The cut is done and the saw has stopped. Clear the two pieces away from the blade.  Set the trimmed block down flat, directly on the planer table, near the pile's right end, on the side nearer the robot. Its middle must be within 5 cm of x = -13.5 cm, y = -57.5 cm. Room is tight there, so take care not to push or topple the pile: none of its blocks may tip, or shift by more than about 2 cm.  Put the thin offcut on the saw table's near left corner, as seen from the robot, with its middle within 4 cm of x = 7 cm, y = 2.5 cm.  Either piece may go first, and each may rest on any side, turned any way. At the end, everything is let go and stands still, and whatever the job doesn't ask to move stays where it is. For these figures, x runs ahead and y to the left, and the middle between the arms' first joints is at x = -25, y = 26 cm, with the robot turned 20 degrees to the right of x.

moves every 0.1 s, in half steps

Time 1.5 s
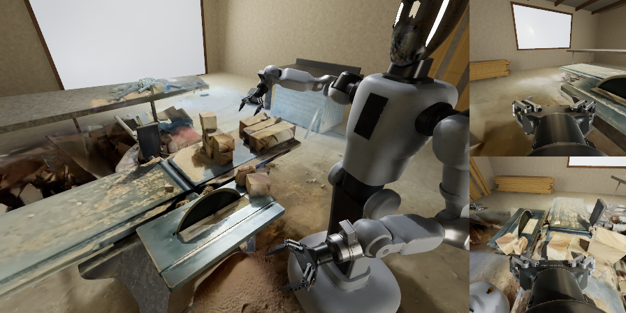C532 R515616545448558438424500565102e640588571 L523650340405524482482502598102e682646375

R503512482502502498500
R509524464502504498500
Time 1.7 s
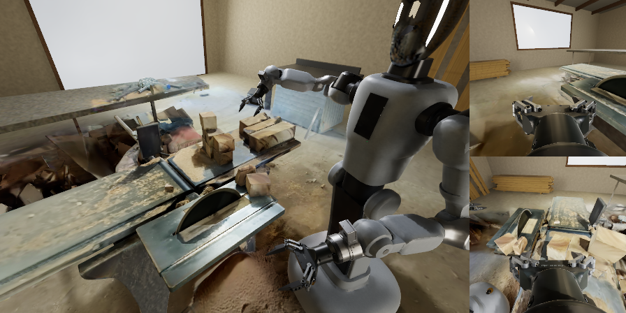C532 R515618544447559439425500566102e641588571 L523650340405524482482502598102e682646375

R516534447502504498500
R516536441502504498500e536488493
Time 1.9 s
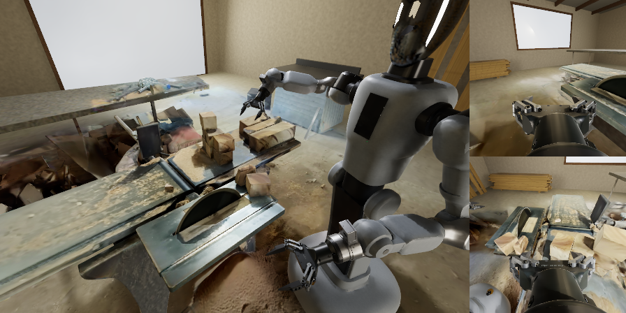C532 R516620540446560441426500567102e643589570 L523650340405524482482502598102e682646375

R516534437504504496500e532482495
R520540439504504494500
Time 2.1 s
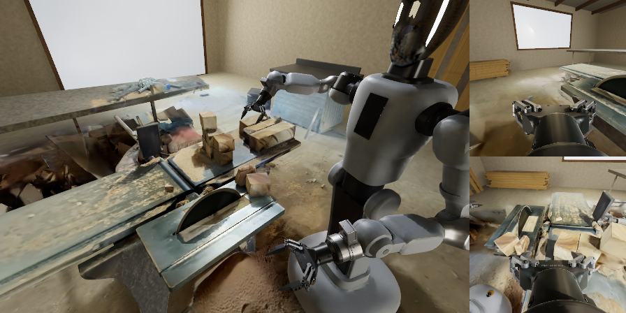C532 R517625533446562443428500569102e647587569 L523650340405524482482502598102e682646375

R518538437502504496500
R518536437502504496500
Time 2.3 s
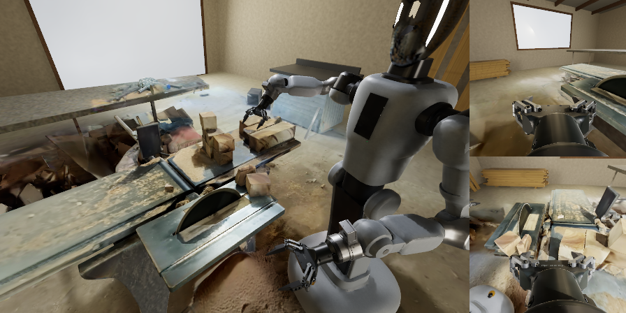C532 R519629527445563445429500571102e649588568 L523650340405524482482502598102e682646375

R516534435504504498500e520480497
R516534435504504498500e518472501
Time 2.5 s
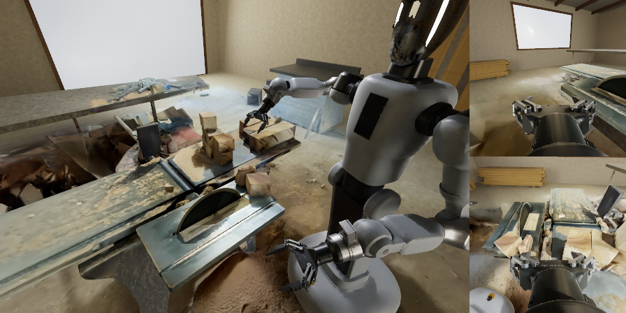C532 R520632522444564447431500573102e651587568 L523650340405524482482502598102e682646375

R522540437504504494460
R520538437502504496460
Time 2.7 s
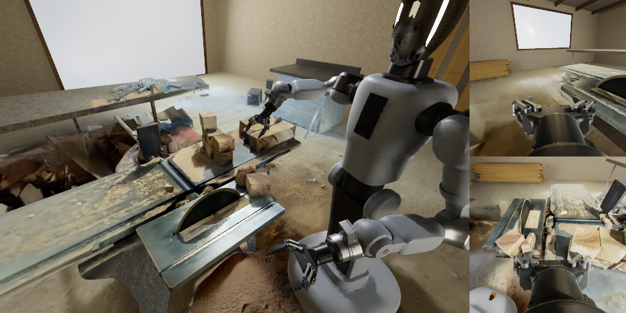C532 R522636516444566450433500574082e652585568 L523650340405524482482502598102e682646375

R518534435502504498464e504478504
R518534435502504496483e496468510
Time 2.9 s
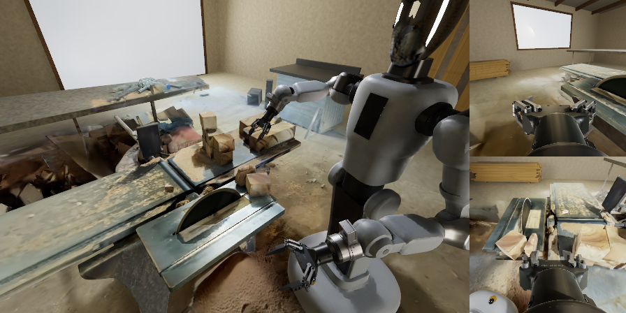C532 R523639510443566452435500576060e652584568 L523650340405524482482502598102e682646375

R522540435504502494494
R520538435502504496500
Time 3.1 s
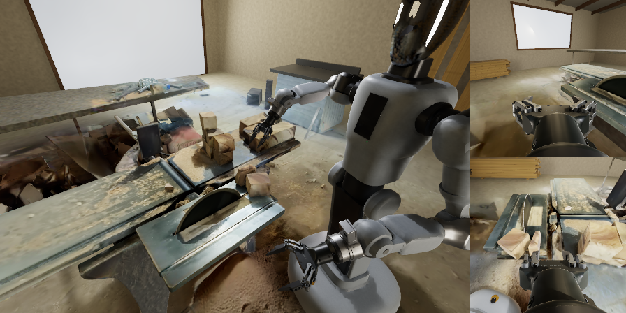C532 R524644505443568454437499577057e651582569 L523650340405524482482502598102e682646375

R518532439500504496500e478474515
R514524448e469460519
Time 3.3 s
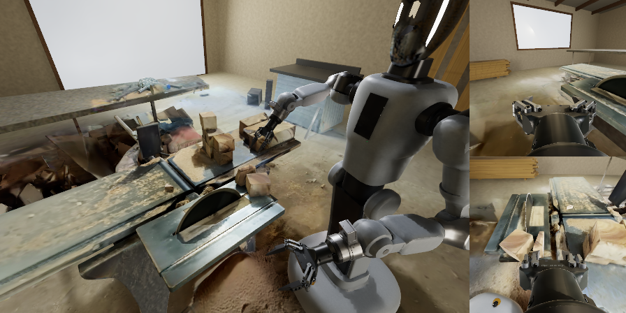C532 R525646499443568455438500579057e649580570 L523650340405524482482502598102e682646375

R517526459504500496500
R511516476
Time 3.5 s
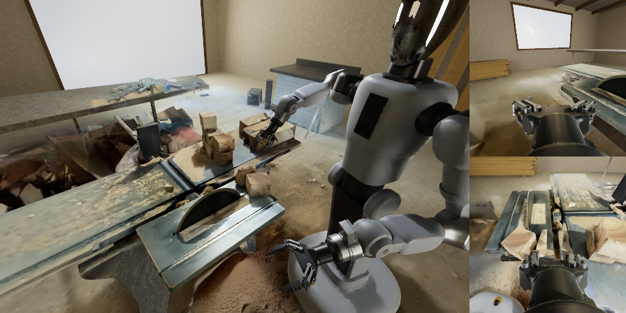C532 R527649496444570456439500579057e647578571 L523650340405524482482502598102e682646375

R507508476e476472513
R503510480e470462515
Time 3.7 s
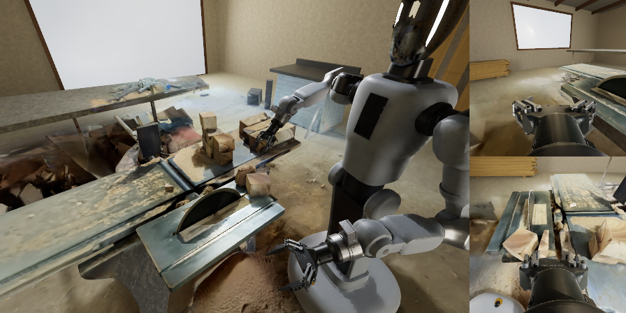C532 R527649494443570456439500579057e645576572 L523650340405524482482502598102e682646375

R509514480502500498500
R507512484
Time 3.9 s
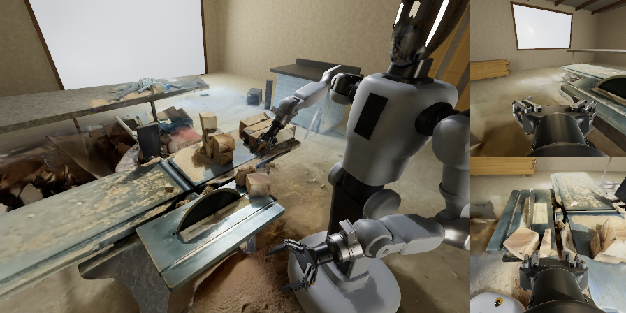C532 R527651493443570457439500579057e643574573 L523650340405524482482502598102e682646375

R505508484e476478509
R502504486e474472509
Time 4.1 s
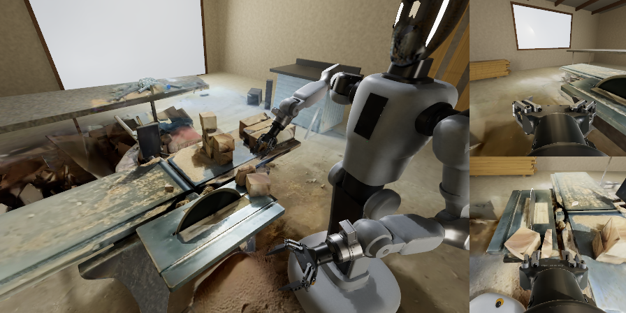C532 R528652491443570457439500580057e641572574 L523650340405524482482502598102e682646375

R506508488502500498500
R504506488
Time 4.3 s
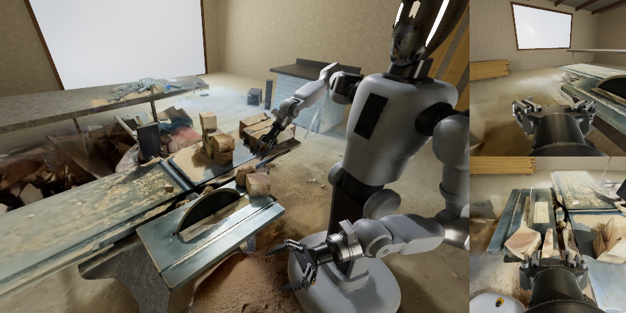C532 R528652491443571457440500580057e639571574 L523650340405524482482502598102e682646375

R506506488
R502502492
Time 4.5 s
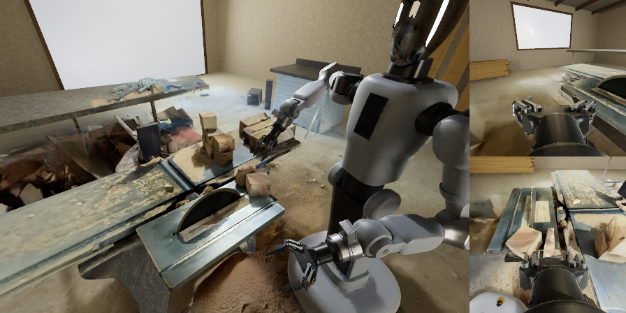C532 R528653490444571458440500580057e638570575 L523650340405524482482502598102e682646375

R500500496e490490502
R498498496e492490502
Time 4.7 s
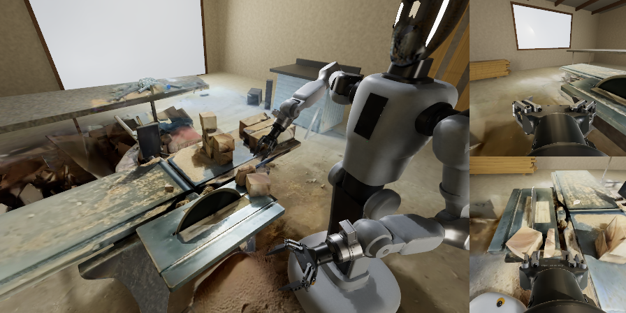C532 R528653489444571457440500580057e637570575 L523650340405524482482502598102e682646375

hold
hold
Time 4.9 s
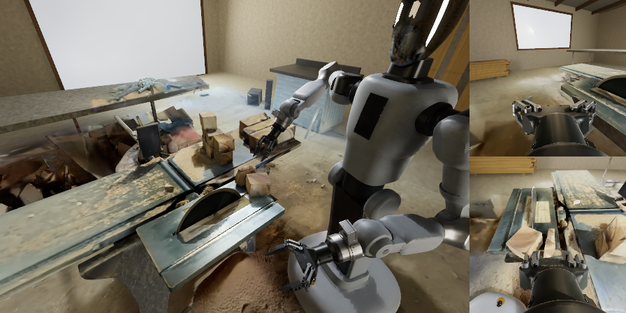C532 R528653489444571457440500580057e637570575 L523650340405524482482502598102e682646375

hold
R490512490
R481526483500502500500
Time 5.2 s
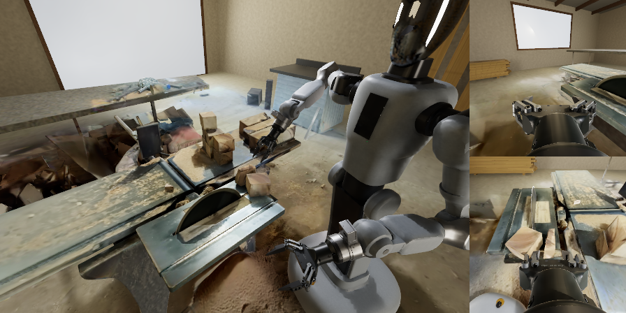C532 R527654488443571458440500580057e634570575 L523650340405524482482502598102e682646375

R475536479
R473538477
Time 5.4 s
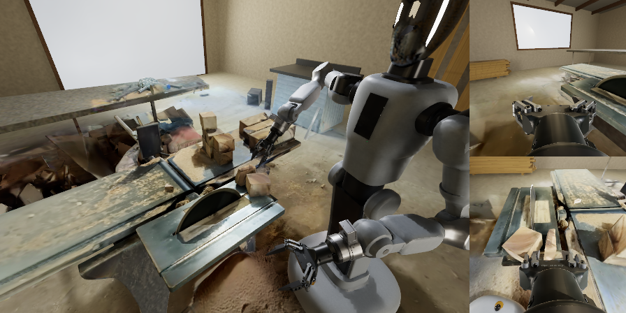C532 R524658486443571458441500580057e627570576 L523650340405524482482502598102e682646375

R473536481
R478532485
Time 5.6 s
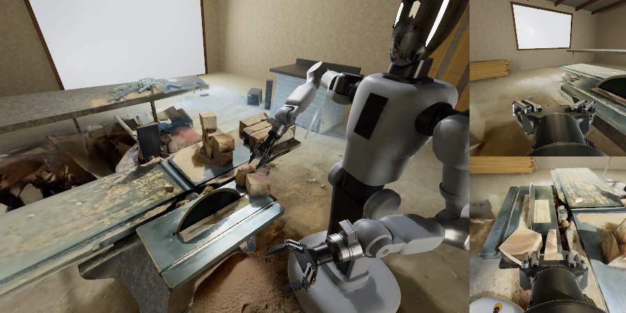C532 R522660484443571458440500580057e621570577 L523650340405524482482502598102e682646375

R482526489
R490514494
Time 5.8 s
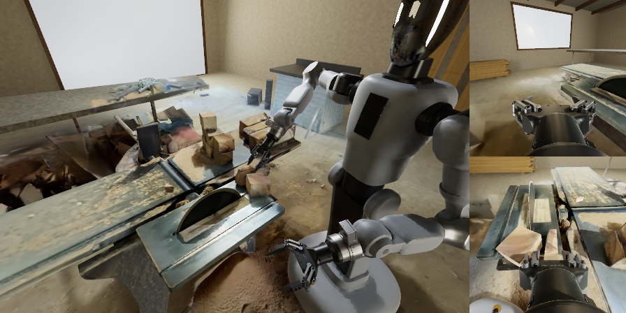C532 R520663483443571458440500580057e615570577 L523650340405524482482502598102e682646375

R492512496
R490512494
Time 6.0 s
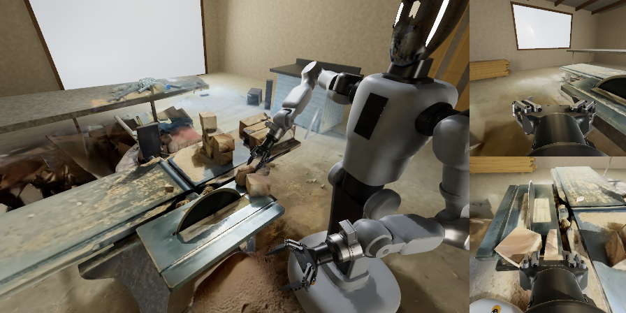C532 R519664482443571458440500580057e612569577 L523650340405524482482502598102e682646375

R490512494
R492510494
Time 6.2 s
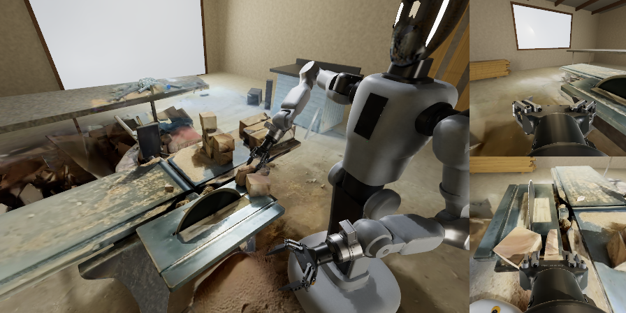C532 R518665481443571458440500580057e609569577 L523650340405524482482502598102e682646375

R492510496
R492510496
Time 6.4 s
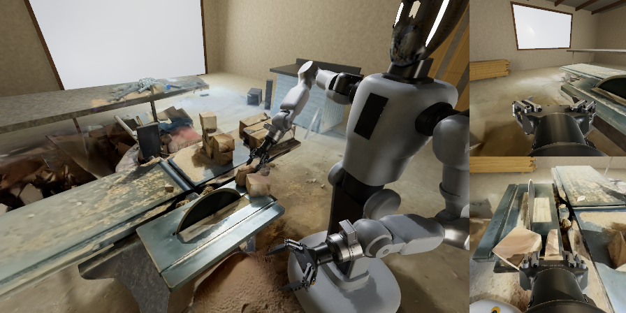C532 R518666481444571458440500580057e607569576 L523650340405524482482502598102e682646375

R492510496
R494508498
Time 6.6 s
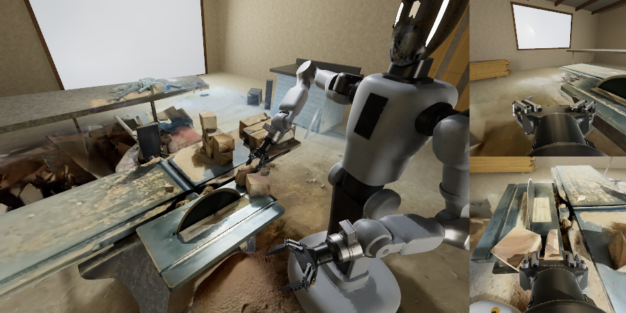C532 R517667480444571458440500580057e605568576 L523650340405524482482502598102e682646375

R496504500502502500460
R498500500500502500460
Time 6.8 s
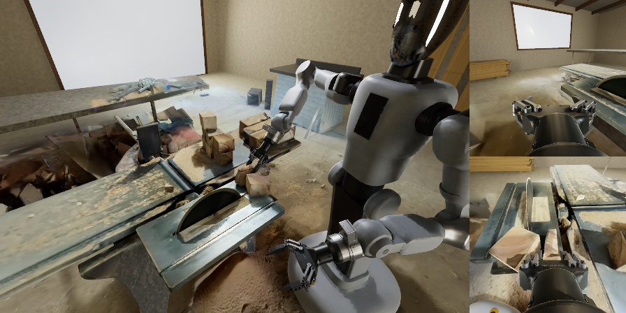C532 R517668481443571459441500581039e604568576 L523650340405524482482502598102e682646375

R502500496500500500460
R500500500500500500468
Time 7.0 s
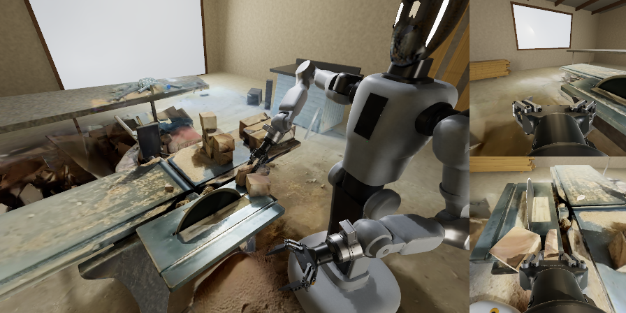C532 R517668480443571459441500581033e604568576 L523650340405524482482502598102e682646375

R500500500500500500468
R500500500500500500468
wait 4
R498478502
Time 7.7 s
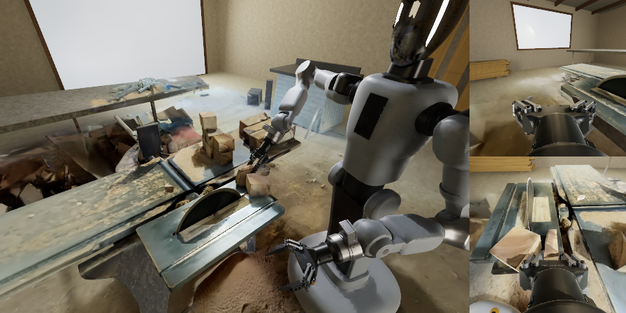C532 R517667481444572459441500581033e605568576 L523650340405524482482502598102e682646375

R498456504
R494434500
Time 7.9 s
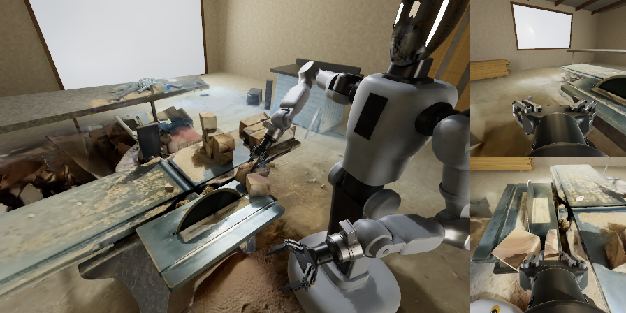C532 R517664481444572459441500581033e608569576 L523650340405524482482502598102e682646375

R494426498
R494422498
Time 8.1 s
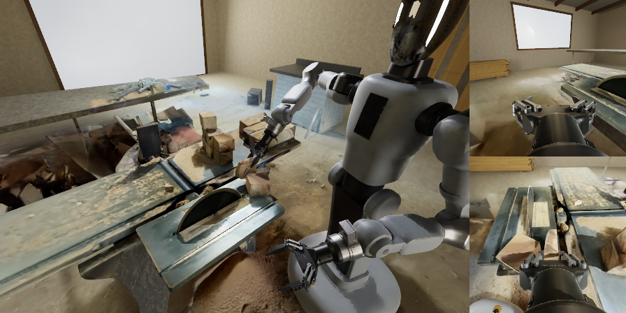C532 R517656482444572459441500581033e615571577 L523650340405524482482502598102e682646375

R494424498
R500428486498486504490
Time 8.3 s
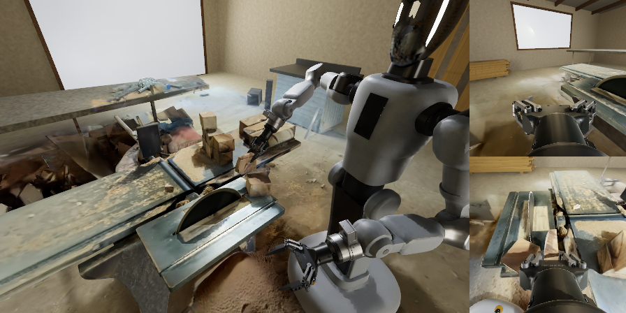C532 R517649481445572458439500579033e619573577 L523650340405524482482502598102e682646375

R505432474498474504490
R509454462500472502490e480476503
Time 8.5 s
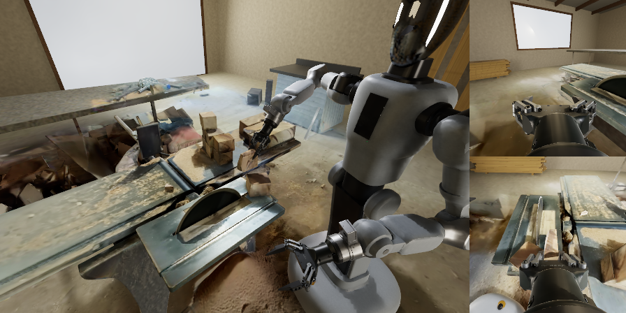C532 R518643478449571452431500573033e619572577 L523650340405524482482502598102e682646375

R512474448500472502490e456468501
R524494435502468500490
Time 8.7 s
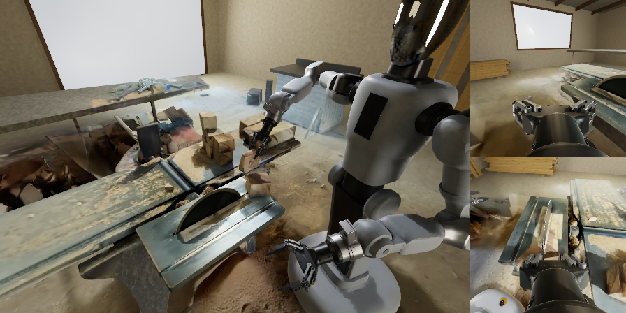C532 R520641472454571447424499565033e615569577 L523650340405524482482502598102e682646375

R524498435502470502490
R522498435500470502490
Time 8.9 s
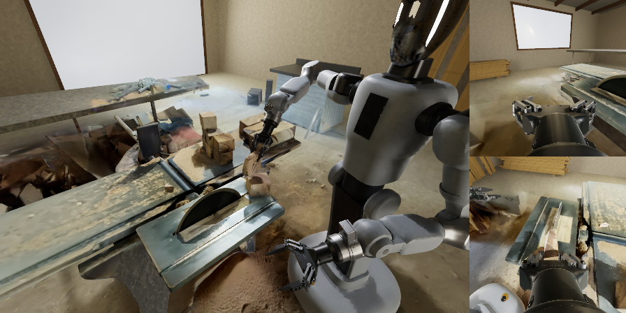C532 R523641465460571442417499556033e609568576 L523650340405524482482502598102e682646375

R524500435500468500490
R522500435502470500490
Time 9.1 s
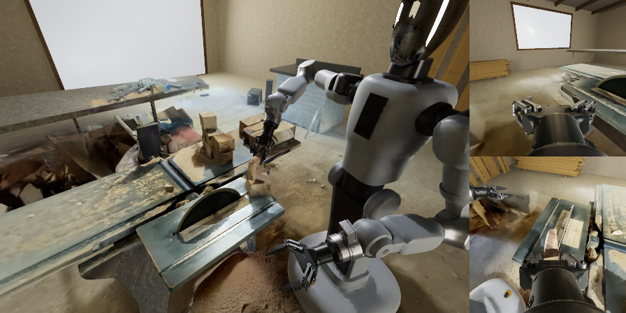C532 R525641458467571438411499546033e603567576 L523650340405524482482502598102e682646375

R522498435500470500490
R524496433500468502490
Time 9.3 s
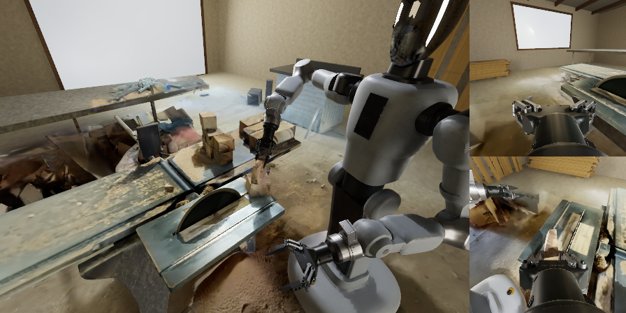C532 R528641452474571435407499536033e596566574 L523650340405524482482502598102e682646375

R520498437502470502490
R522500435500470500490
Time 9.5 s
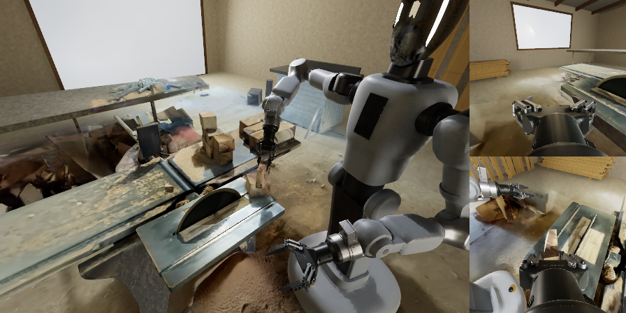C532 R531641445481572433403498526033e588565572 L523650340405524482482502598102e682646375

R520504435500470502490
R518526445500470502490
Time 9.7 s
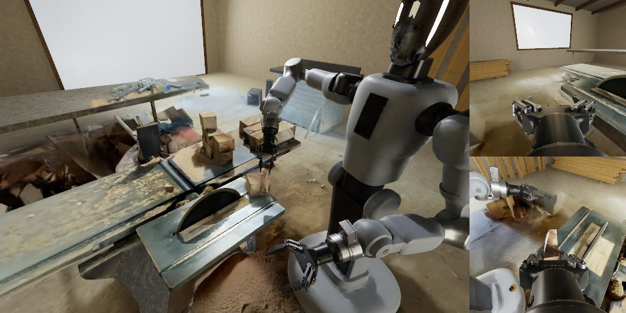C532 R532641439487571431401497515033e580564568 L523650340405524482482502598102e682646375

R521544453500468500490
R513562472502470498490
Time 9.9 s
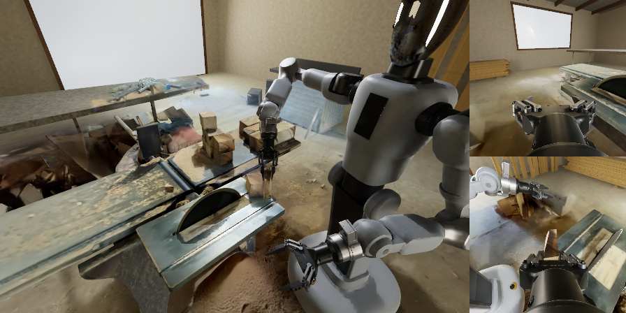C532 R534646434496571430400497503033e573563565 L523650340405524482482502598102e682646375

R505568484502470500490
R500566496502484500490
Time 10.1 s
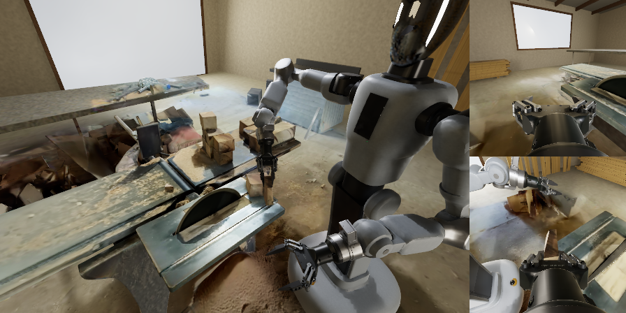C532 R535651433501571430400496494033e568563562 L523650340405524482482502598102e682646375

R500556498
R504546498
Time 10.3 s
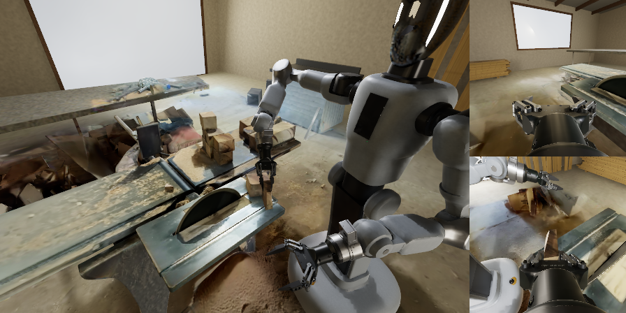C532 R535658433502571430400497493033e565564559 L523650340405524482482502598102e682646375

R504526498e480490485
R502522500e481486485
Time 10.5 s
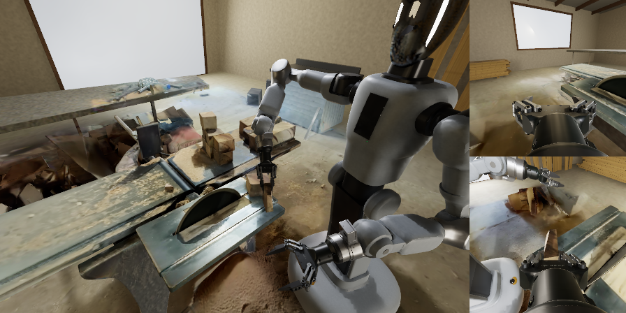C532 R535660433503571430400497493033e564564558 L523650340405524482482502598102e682646375

R498520498
R500520498
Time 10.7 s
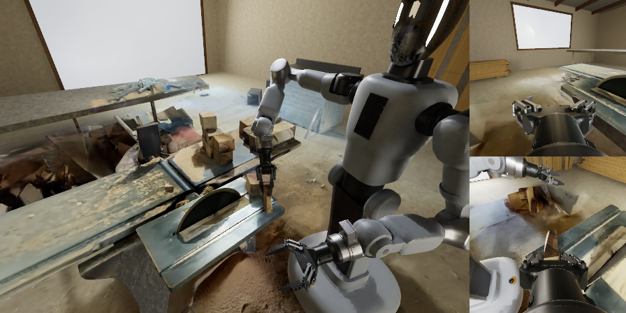C532 R535662433502572430400497493033e562563557 L523650340405524482482502598102e682646375

R502518498
R502516498
